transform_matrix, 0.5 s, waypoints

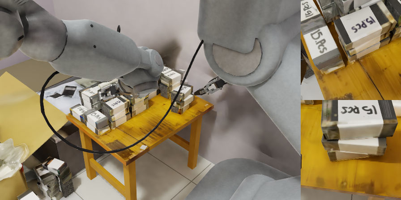R 222 -244 117, 77 3 -64, 3 -100 0, 100. L 352 47 167, 61 -33 -72, -47 -88 0, 100. Camera -244 595 679, 54 -64 -55, -76 -65 0
right matrix: 0.643 0.033 0.765 0.222 0.019 -0.999 0.027 -0.244 0.766 -0.002 -0.643 0.117; gripper: 0.100
left matrix: 0.631 -0.475 0.613 0.352 -0.341 -0.880 -0.331 0.047 0.696 0.000 -0.718 0.167; gripper: 0.100

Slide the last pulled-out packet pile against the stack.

right matrix: 0.662 0.137 0.737 0.286 0.091 -0.991 0.102 -0.239 0.744 0.000 -0.668 0.014
left matrix: 0.632 -0.474 0.613 0.352 -0.341 -0.880 -0.330 0.047 0.696 0.000 -0.718 0.167
